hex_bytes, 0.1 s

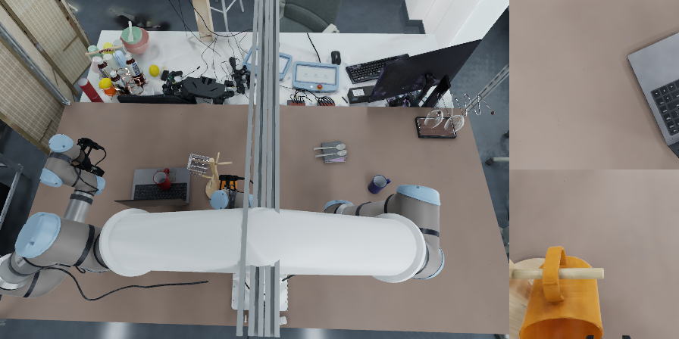R -117 1508 558, 14 90 42, 99 -11 -10, 28. L -778 1397 626, -6 100 5, 93 7 -35, 88. Camera 1634, -1 91 42, 100 1 0

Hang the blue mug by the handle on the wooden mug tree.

8368AE7CB7C57D184CAEC800800800800800800000
